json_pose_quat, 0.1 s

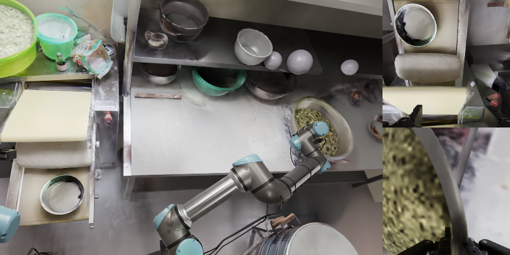R 572 -1106 124, 32 -33 -89, -21 89 -41, 11. L 380 357 413, 47 -1 -88, 1 100 0, 87. Camera -1 0 1341, 43 -29 -85, -13 -96 26
{"right": {"position": [0.572, -1.106, 0.124], "rotation": [0.141, -0.139, 0.961, -0.192], "gripper": 0.011}, "left": {"position": [0.380, 0.357, 0.413], "rotation": [0.243, 0.005, 0.970, -0.002], "gripper": 0.087}}

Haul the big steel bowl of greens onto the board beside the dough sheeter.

{"right": {"position": [0.572, -1.103, 0.149], "rotation": [0.140, -0.136, 0.967, -0.166], "gripper": 0.000}}
